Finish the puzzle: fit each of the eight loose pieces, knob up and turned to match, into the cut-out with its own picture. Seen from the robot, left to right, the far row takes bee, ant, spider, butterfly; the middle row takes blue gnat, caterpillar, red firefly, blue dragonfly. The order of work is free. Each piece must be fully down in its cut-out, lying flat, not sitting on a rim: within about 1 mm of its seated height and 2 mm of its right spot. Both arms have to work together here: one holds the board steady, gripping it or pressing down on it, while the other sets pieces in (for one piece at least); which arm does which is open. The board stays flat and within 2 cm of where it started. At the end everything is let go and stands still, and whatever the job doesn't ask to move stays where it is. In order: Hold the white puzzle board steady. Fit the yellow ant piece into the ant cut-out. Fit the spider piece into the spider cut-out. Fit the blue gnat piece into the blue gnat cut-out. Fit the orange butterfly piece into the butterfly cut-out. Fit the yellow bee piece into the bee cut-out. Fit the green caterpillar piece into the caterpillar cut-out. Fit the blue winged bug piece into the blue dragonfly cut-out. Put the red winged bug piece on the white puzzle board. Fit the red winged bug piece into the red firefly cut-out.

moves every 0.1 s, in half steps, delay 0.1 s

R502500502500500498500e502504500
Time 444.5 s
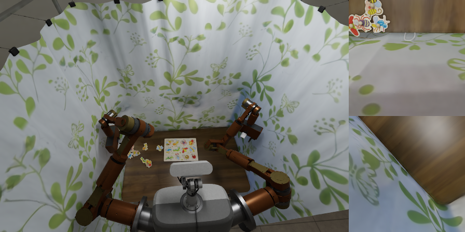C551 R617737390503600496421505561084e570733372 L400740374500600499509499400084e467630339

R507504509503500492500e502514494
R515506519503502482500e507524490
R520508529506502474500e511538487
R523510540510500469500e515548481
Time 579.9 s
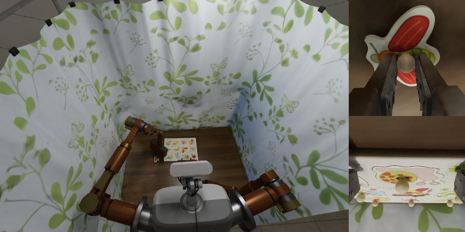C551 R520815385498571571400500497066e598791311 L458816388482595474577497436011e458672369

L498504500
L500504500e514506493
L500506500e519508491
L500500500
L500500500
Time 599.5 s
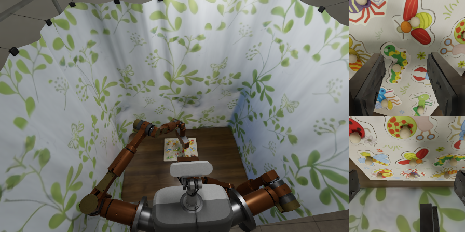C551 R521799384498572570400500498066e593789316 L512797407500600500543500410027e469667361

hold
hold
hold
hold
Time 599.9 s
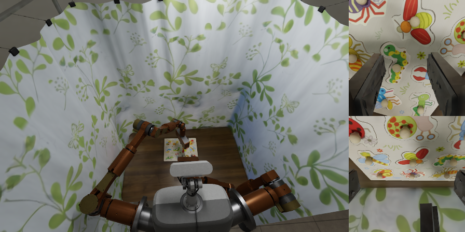C551 R521799384498572570400500498066e593789316 L512797407500600500543500410027e469667361

hold
hold
hold
hold
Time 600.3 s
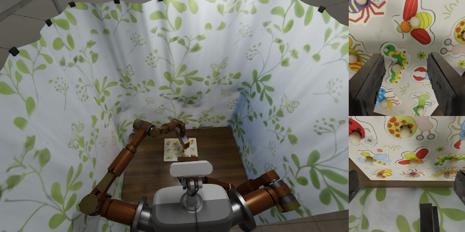C551 R521799384498572570400500498066e593789316 L512797407500600500543500410027e469667361

hold
hold
hold
hold
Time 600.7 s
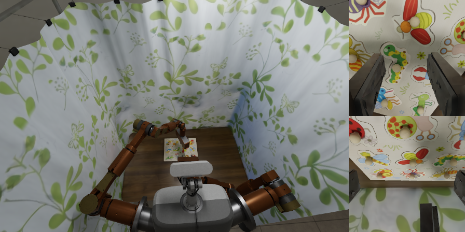C551 R521799384498572570400500498066e593789316 L512797407500600500543500410027e469667361

done
